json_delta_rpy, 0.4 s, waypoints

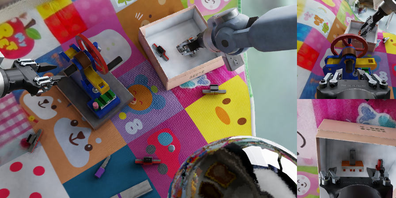R 570 -273 35, 52 9 -85, -17 99 0, 74. L 536 118 209, 22 -68 -70, -95 -32 1, 36. Camera 33 93 1113, 35 -15 -92, -40 -92 0

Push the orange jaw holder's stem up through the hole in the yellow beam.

{"right": {"position": {"x": 3.3, "y": 2.7, "z": -6.2}, "rotation": {"roll": 0.2, "pitch": 0.0, "yaw": 0.1}}, "left": {"position": {"x": 0.0, "y": -0.2, "z": -0.1}, "rotation": {"roll": -0.1, "pitch": 0.0, "yaw": 0.0}}}
